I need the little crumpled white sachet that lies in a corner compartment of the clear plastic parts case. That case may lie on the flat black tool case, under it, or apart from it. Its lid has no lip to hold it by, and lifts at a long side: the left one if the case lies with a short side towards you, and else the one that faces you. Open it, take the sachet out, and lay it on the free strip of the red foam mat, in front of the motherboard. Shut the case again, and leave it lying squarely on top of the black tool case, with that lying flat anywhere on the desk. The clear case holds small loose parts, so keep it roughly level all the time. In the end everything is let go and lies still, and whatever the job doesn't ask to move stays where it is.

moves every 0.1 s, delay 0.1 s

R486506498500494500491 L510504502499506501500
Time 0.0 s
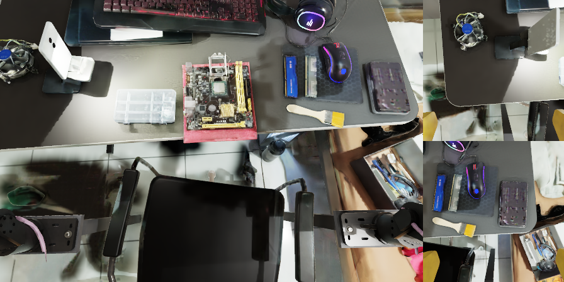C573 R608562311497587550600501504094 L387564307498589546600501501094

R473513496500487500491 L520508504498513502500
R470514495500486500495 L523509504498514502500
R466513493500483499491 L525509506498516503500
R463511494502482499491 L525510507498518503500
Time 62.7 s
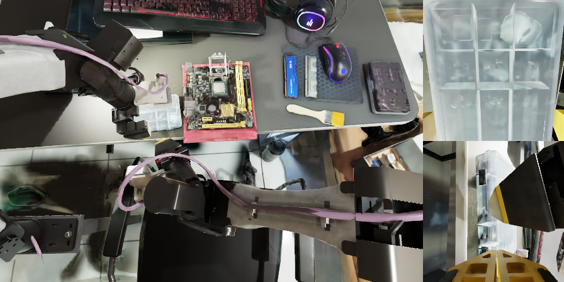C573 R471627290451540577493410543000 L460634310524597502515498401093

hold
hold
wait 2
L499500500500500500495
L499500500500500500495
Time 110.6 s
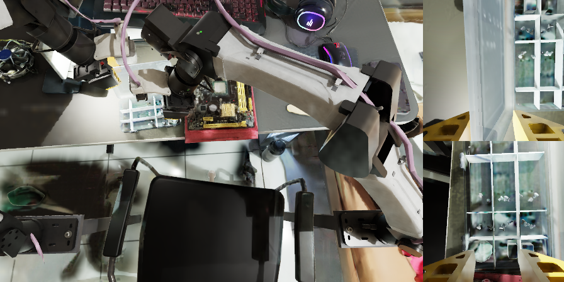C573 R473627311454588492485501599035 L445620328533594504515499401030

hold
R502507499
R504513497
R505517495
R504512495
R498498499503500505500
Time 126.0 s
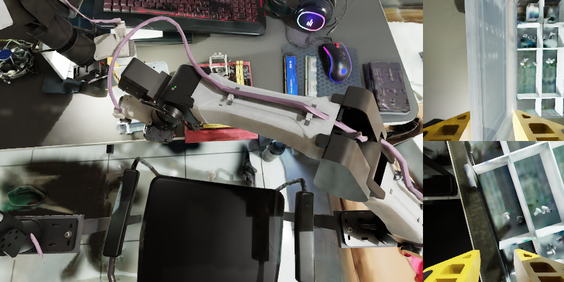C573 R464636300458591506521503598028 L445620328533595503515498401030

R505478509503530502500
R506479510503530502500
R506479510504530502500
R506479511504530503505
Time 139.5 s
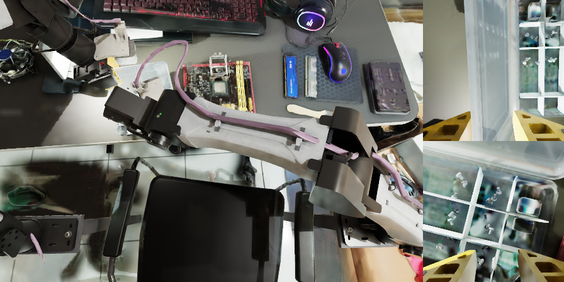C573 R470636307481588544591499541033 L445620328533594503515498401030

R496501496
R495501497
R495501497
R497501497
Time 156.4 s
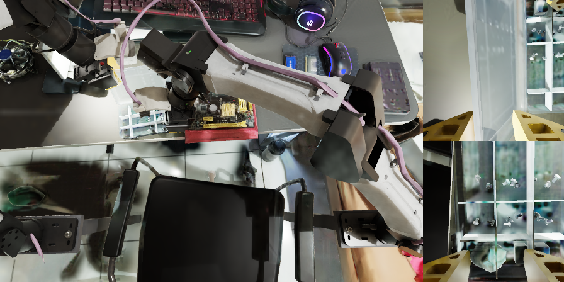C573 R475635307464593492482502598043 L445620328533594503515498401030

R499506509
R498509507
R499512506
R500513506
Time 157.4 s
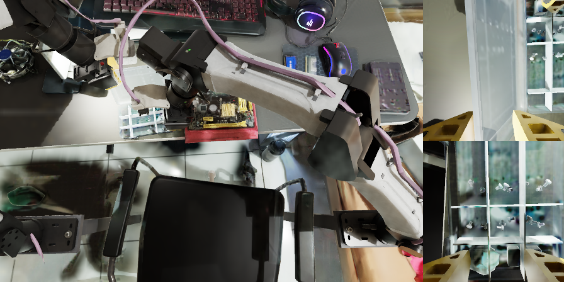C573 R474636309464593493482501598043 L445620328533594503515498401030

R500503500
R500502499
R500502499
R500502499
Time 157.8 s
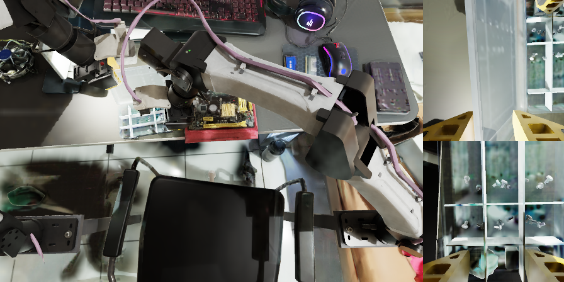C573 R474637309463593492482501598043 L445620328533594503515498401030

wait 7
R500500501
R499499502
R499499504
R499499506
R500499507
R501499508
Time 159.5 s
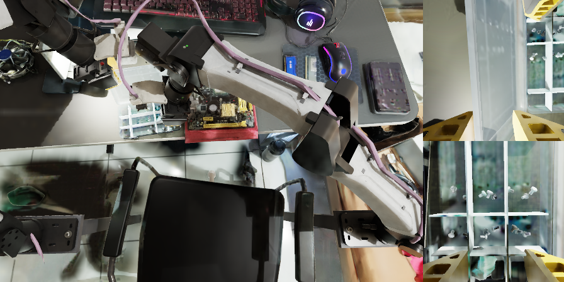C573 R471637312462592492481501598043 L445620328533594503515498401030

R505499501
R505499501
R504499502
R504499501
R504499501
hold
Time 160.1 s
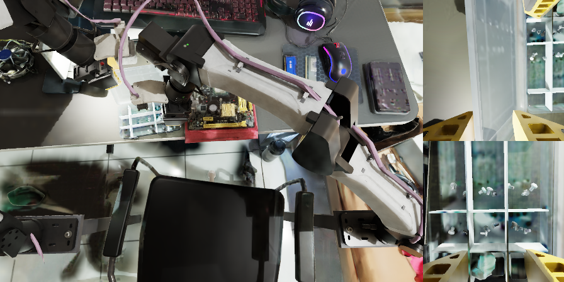C573 R472637312463592492481501598043 L445620328533594503515498401030

hold
hold
hold
hold
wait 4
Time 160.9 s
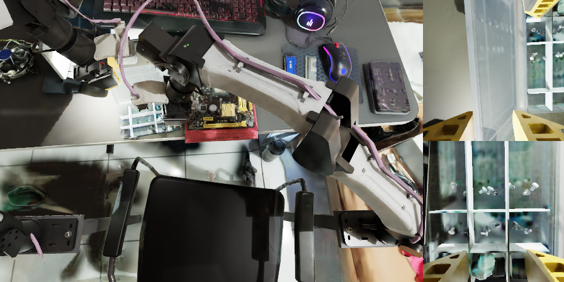C573 R472637312463592492481501598043 L445620328533594503515498401030

hold
R501496500500501501500
R502494500499501502500
R503494498
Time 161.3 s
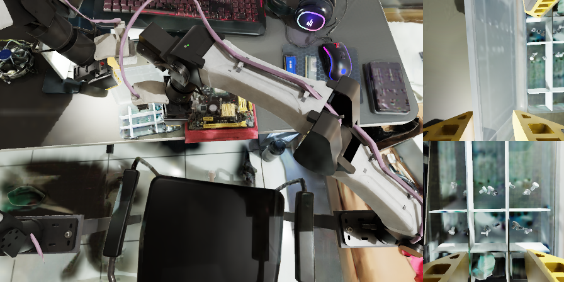C573 R473637311463592492481501598043 L445620328533594503515498401030

R502495496
R501495495
R500495493
R497496495
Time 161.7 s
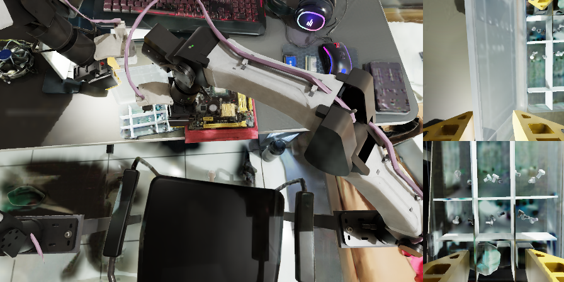C573 R476638311464593492482502598043 L445620328533594503515498401030

R495495496500500503500
R494496497
R495498498
R495499499
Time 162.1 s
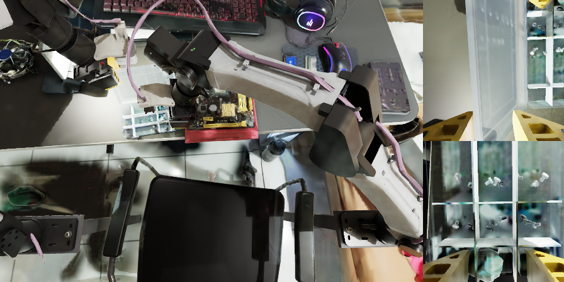C573 R475638311463592492482501598043 L445620328533594503515498401030

R495500499
R495499499
R495499499
R495499499
R495499499
R495499499
R495499499
R496499500
R496500499
R496499499
R497500499
R497500499
R497500499
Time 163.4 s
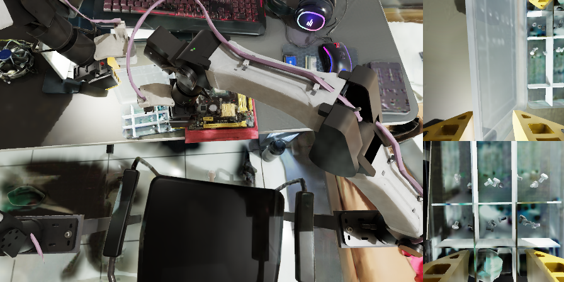C573 R475638311463592492482501598043 L445620328533594503515498401030

R497500499
R498500499
hold
hold
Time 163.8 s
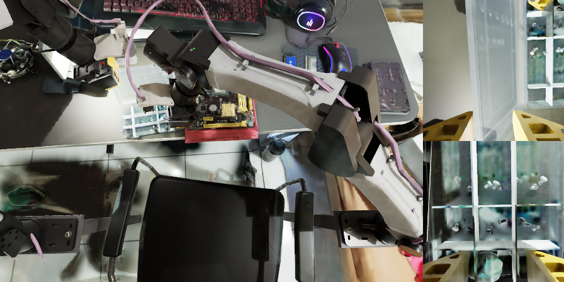C573 R475638311462592492482502598043 L445620328533594503515498401030

hold
R500501498
R500501496
R503501496500500500495
R507501496500500500495
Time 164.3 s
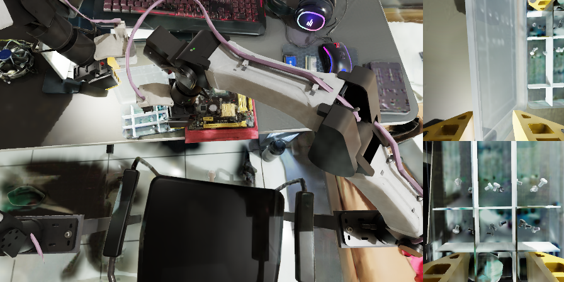C573 R474638310461592491482502598041 L445620328533594503515498401030

R508500498501501499495
R507498498501500498495
R507498498501500498495
R508498498501500497495
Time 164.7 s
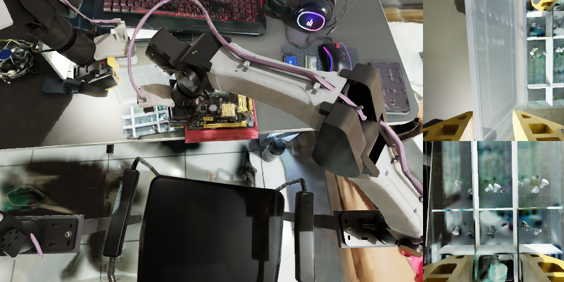C573 R474638310459591492482501598034 L445620328533594503515498401030

R508498498501500497495
R508498498500500497495
R508498498500500497495
R507498498500500497495
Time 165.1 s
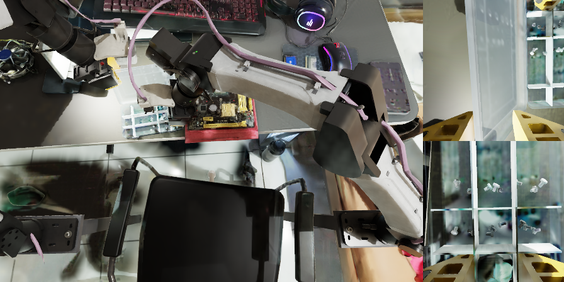C573 R475638310459591492482501598027 L445620328533594503515498401030

R506498498500500498495
R505498499500500498495
R504499500500501498495
R503499500500500499495
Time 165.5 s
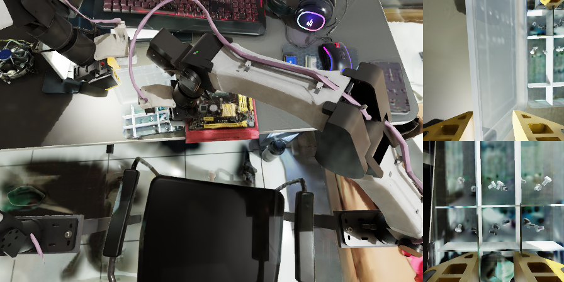C573 R475638310460591492482501598023 L445620328533594503515498401030

R503499500500500499495
R502499499500500499508
hold
hold
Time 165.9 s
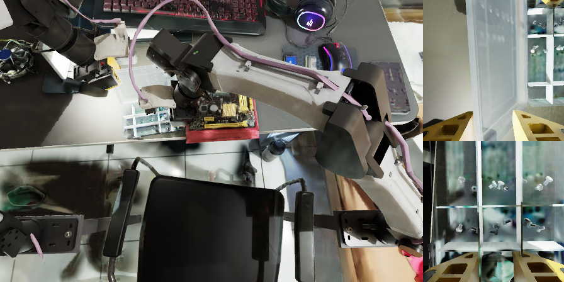C573 R476638310461592492482501598023 L445620328533594503515498401030

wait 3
R498493500
R496487500
R496480500
R494473502
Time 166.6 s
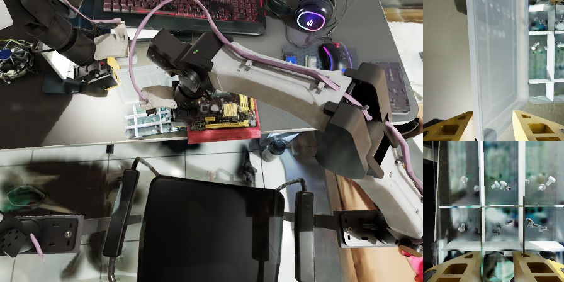C573 R477636309463593491482503598023 L445620328533594503515498401030

R493472502502500503500
R492472502501500503500
R490479502502500504500
R487483504502500506500
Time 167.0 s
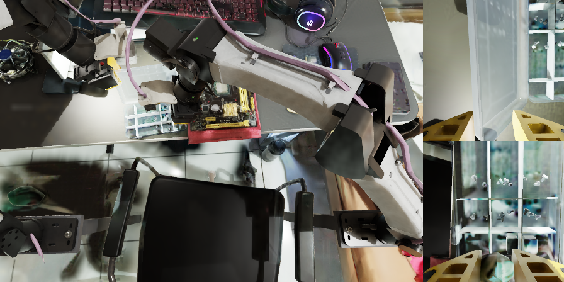C573 R479629309466594491483504598023 L445620328533594503515498401030

R487495503502500505500
R487496503502500505500
R485495504502500506500
R484495504502500507500
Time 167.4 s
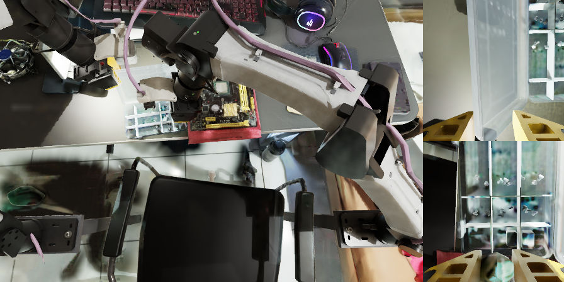C573 R479629308467594491483504598023 L445620328533594503515498401030

R485495504502500506500
R487498503501499505500
R490499501500499504500
R495505500
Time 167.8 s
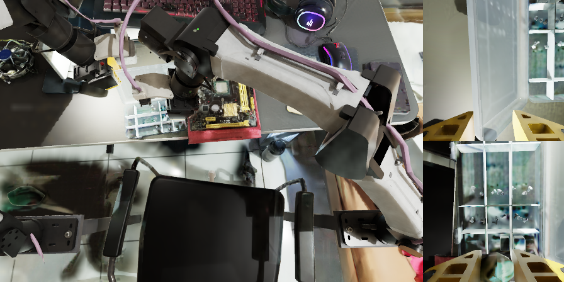C573 R476625310461592494483499598023 L445620328533594503515498401030

R500511498
R502511497
R503509498
R503505498
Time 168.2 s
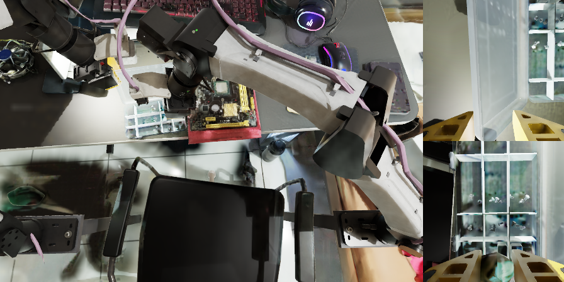C573 R475627310461592492482501598023 L445620328533594503515498401030

R502503499
R502502500
hold
hold
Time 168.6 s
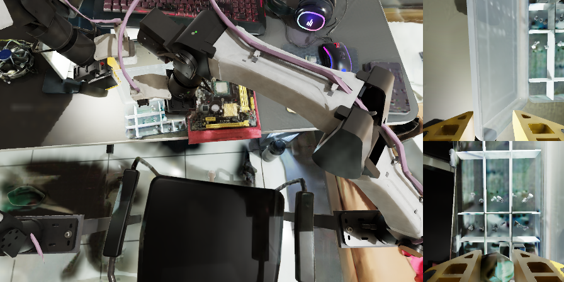C573 R475627309462592491482502598023 L445620328533594503515498401030

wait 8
R503498497501508500500
R505496493501516500500
R507490491501523501500
R499469495506526505500
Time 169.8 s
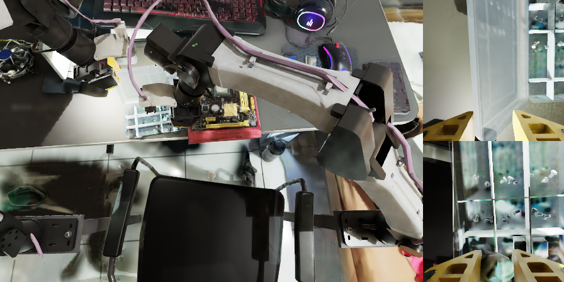C573 R480635306467594491492507599024 L445620328533594503515498401030

R497464495507528506500 L503502494
R498466496507529506500 L506504488500499500500
R500470499507530506500 L508500481500498499500
R503472502507531506500 L511491477501499498500
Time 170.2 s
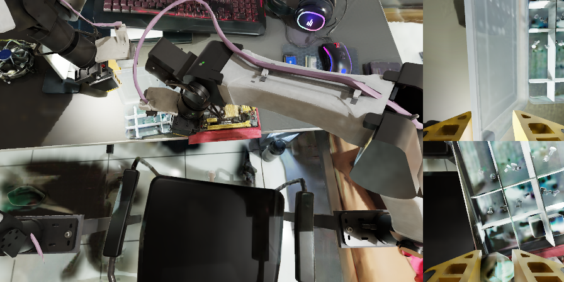C573 R481631301467594501516505599024 L445623325532595501515496401030

R506474503506531505500 L513483480504499496500
R508476503506531505500 L513481485505499495500
R508475504507531505500 L511486486507499495500
R508475504508531506500 L510490486509499496500
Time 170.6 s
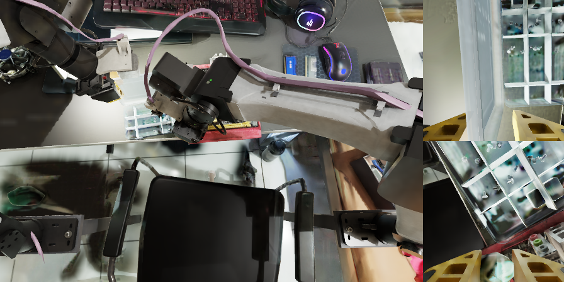C573 R486632298471595510542503591024 L448620319534594503515498401030

R509474505508531507500 L509495480510499497505
R511476505508531507500 L510496477512499498505
R511477506508531506500 L509502480513498501509
R511477506508531506500 L508506484512498503507
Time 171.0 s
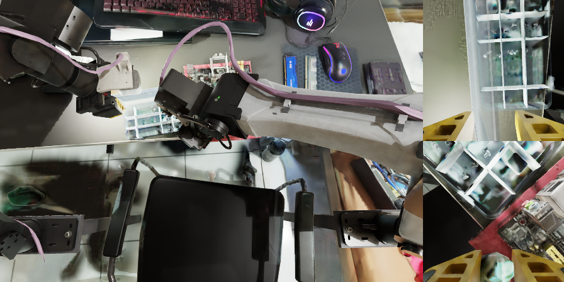C573 R492632297477595519565500576024 L450621308535593508513504401036

R511479506508530506500 L507511494510497505520
R512480506508529506500 L505513500508496505517
R510482507508528506500 L503515507504495505531
R508483508508526506500 L502518510501496505523
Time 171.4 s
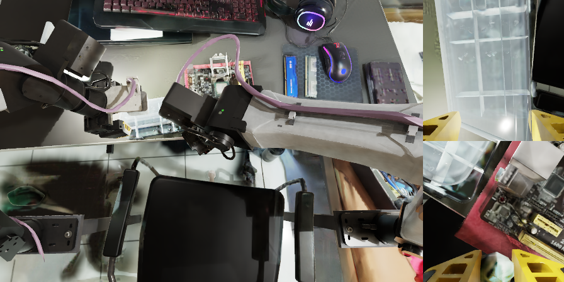C573 R496633295484595526582498557024 L452625304530595512513508401066

R506486508508524505500 L502517512497496506529
R505488509508523505500 L502513512495497506517
R504491509508521504500 L506503508495498505509
R505496509507521503500 L508498500495499504500
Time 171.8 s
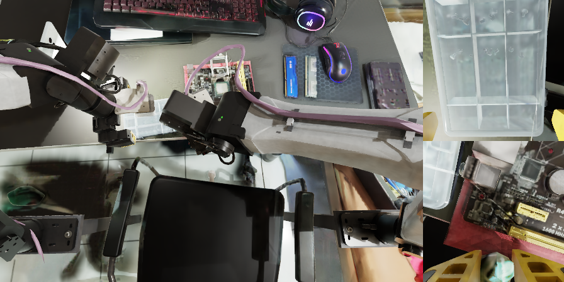C573 R498634296488594531592499539024 L452631306524597507515503401094

R506500508507520502500 L505494495495499504500
R506503508506518500500 L504492494496499505500
R506504507506515499500 L502492497497499504500
R504501506506510499500 L501492499499498504500
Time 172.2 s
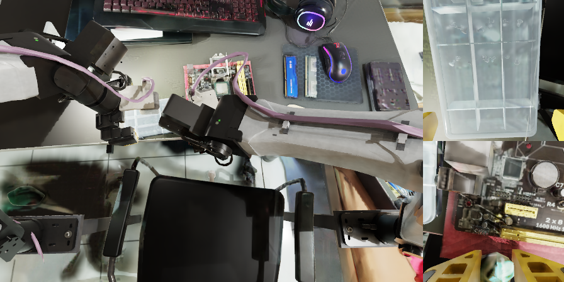C573 R499636297492594534597500524024 L454628304522598502515499401094

R501495507506506500500 L499493500499499504500
R500491507506504501500 L499492500499499504500
R500491507506503501500 L500490502500499504500
R499491507506503500500 L500493503501499503500
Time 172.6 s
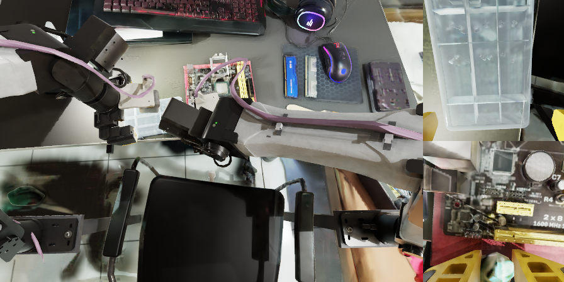C573 R499637297493594534598499521024 L454625304520598501516498401094

R500491507506502500500 L500497502501499503500
R499491506505502500500
R498492504504501501500 L500499502
R498493503503500501500 L501499503
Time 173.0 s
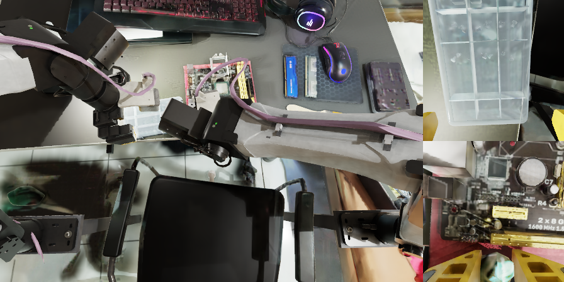C573 R500637298495593538598498519024 L454625304519598501516498401094

R497494502 L501499503
R497494501 L501499503
R497495501 L501499502
R498495500 L500500502
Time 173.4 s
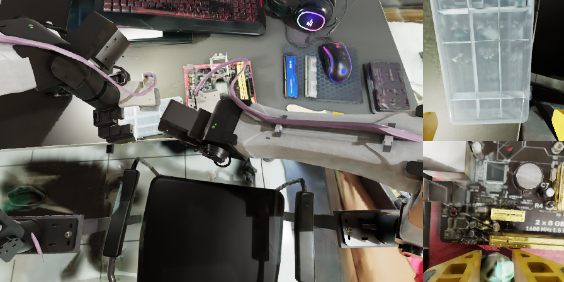C573 R500636298495592539598497518024 L454625304518598502516499401094

R498496500
R499497500
R499497500
R499497500
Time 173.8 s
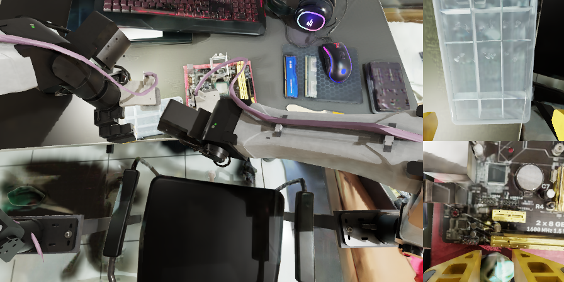C573 R500636298495592539598497518024 L454625304517598502516499401094

R499497500
R499497500
R499497500
R500499499
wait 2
